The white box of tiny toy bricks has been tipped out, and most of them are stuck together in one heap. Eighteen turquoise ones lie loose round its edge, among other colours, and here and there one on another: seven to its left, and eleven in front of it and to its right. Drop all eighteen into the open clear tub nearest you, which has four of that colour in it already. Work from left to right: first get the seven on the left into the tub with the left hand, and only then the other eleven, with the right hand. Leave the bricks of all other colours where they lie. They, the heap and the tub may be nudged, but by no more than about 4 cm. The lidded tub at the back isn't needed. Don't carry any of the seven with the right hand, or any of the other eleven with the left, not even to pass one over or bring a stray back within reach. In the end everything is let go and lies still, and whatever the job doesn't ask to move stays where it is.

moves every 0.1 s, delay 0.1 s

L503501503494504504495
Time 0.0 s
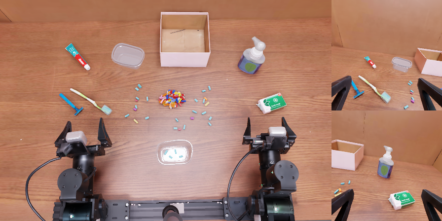C570 R573683308508509599597478494091 L441677305491505599599492509091

L506502507487508507495
L512502511483513511494
L518493514485516513494
L521494515486517514494
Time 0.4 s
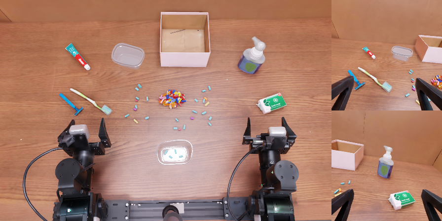C570 R573683308508509599597478494091 L442681307496522598600498504084

L520496515485517514494
L519499515486517514494
L518498516487518514494
L518500515486518514494
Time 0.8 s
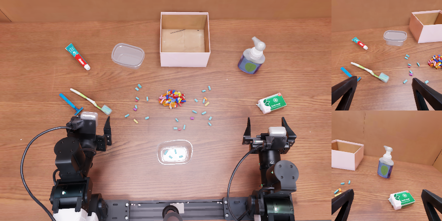C570 R573683308508509599597478494091 L447685311506543590599509489075

L518500515486518514494
L517500516487518514494
L515501517488518513494
L514503516488518513494
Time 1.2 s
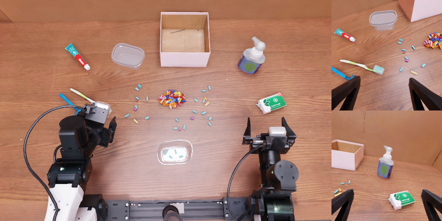C570 R573683308508509599597478494091 L451690315513564576594516471066

L513504516488518513494
L513506516487518513494
L511505517488518513494
L509507516488517513494
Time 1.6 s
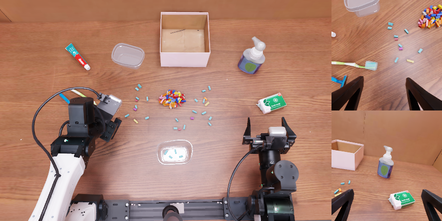C570 R573683308508509599597478494091 L455697317516581557586517452057

L508509516487517513494
L507511515487516513494
L506511516487516513494
L505513515487516513494
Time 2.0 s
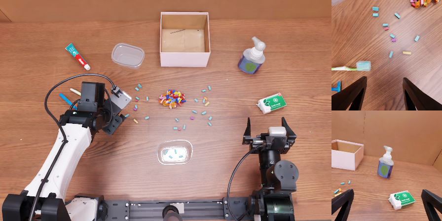C570 R573683308508509599597478494091 L457703319513593536575514435048

L504514515487517513494
L504515514487517512494
L503515513487516512494
L502509512492512509494
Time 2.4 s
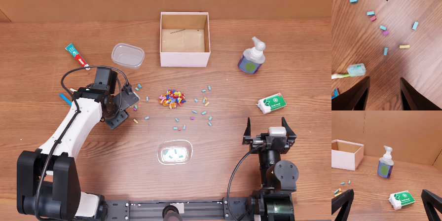C570 R573683308508509599597478494091 L458710320505599514563508422040

L504507513498508505494
L505505512501505503494
L507506512501504501494
L507506513501503501494
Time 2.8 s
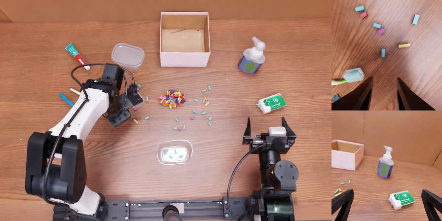C570 R573683308508509599597478494091 L459713321501600507557505418031

L507506513502503500494
L508505513502503500494
L507505512502502500494
L507505511502502500494
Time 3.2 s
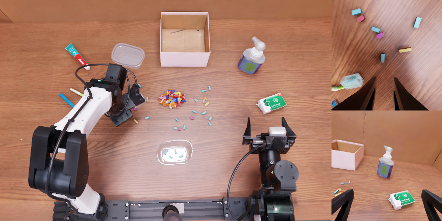C570 R573683308508509599597478494091 L460716322500600506556505417022

L506502511
L505500510
L504500509
L504500509
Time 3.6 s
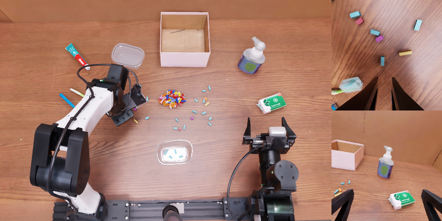C570 R573683308508509599597478494091 L460717322500600506556505417018

L504500509
L504500509
L503499507
L502498505
L501499503
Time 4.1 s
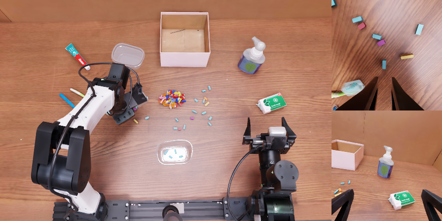C570 R573683308508509599597478494091 L461717324501600507555506417018

hold
hold
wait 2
L501505502
L501510504
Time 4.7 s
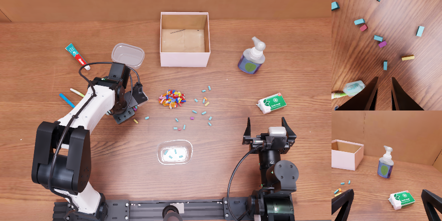C570 R573683308508509599597478494091 L462717325501600508555507417018

L501514504499499500500
L501515503
L501510501
L500509498498498500500
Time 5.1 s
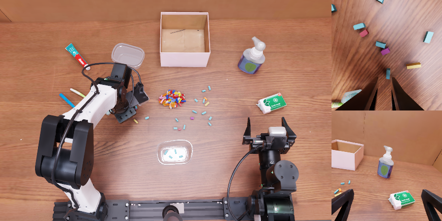C570 R573683308508509599597478494091 L462721327501600508555507417018

L499508496497498501500
L499509496496498501500
L499509495496499501500
L499508495497499500500
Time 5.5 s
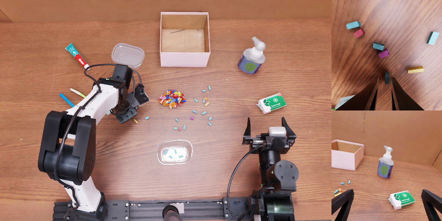C570 R573683308508509599597478494091 L462724326500600506555505417018

L499506495497499500500
L499506495497499500500
L499506495497499500500
L499504496
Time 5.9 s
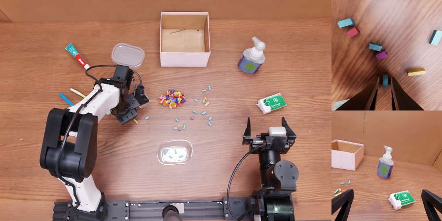C570 R573683308508509599597478494091 L462726326499600504555503417018

L499503496
L499503496
L499503496
L499503496
L499503496
L499503496
L499503496
L499503496
L499503497
L499503497
L500503497
L500503497
L500501499
L500500500500500500500
L500500501501500500495
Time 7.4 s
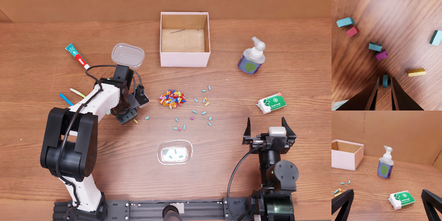C570 R573683308508509599597478494091 L462726325499600503556503417018

L500500500501500500495
L500500500501500500494
L499500501501500501495
L499500501501500501495
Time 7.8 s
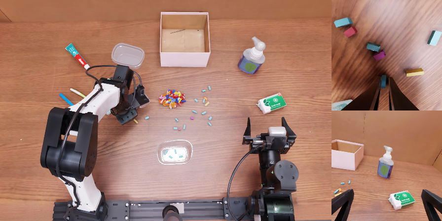C570 R573683308508509599597478494091 L462726325500600502556502417010

L498500502
L498500502
L498500502
L498500502
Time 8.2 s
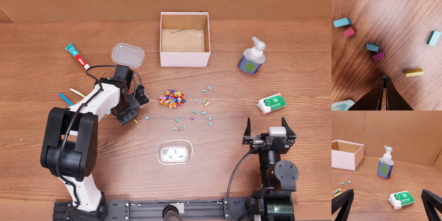C570 R573683308508509599597478494091 L462726325500600502556501417005

L498500502
L498494504504501501500
L499488507506501500500
L499480506507500500500
L500473506508500499500
L499463502509500499500
L499456499509501499500
L499464499508501499500
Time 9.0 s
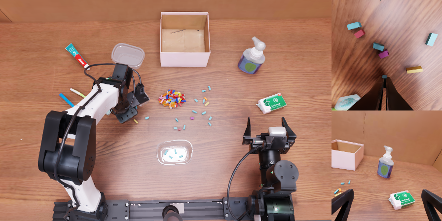C570 R573683308508509599597478494091 L462722326501600506556505417005

L499476500506500500500
L499485500504500500500
L499487499503500500500
L499487499503501500500
